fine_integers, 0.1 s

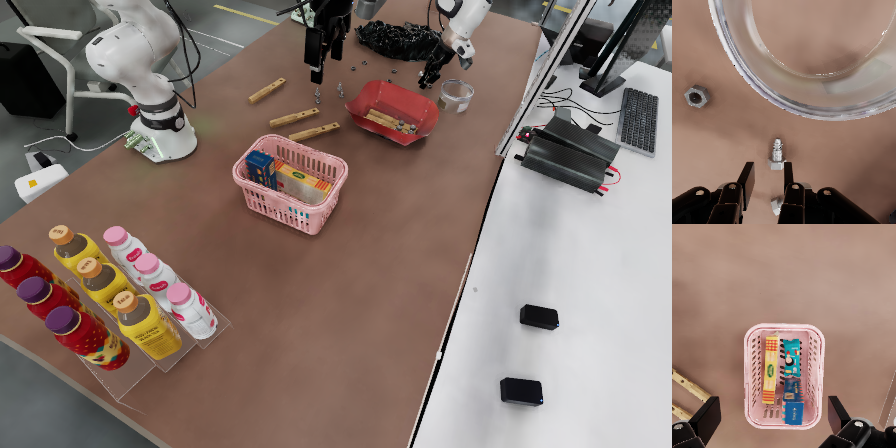R 557 -542 461, -1 0 -100, 6 -100 0, 91. L 624 188 61, -30 -11 -95, 39 -92 -2, 29. Camera 847 -1137 852, -22 55 -80, 89 45 6
55691,-54154,46091,31396,974,-233,9059,62359,18807,6128,29948,6175,-4883,2924

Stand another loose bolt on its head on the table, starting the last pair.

55690,-54148,46094,31396,976,-232,9067,61914,18181,6427,29776,5798,-5165,2948
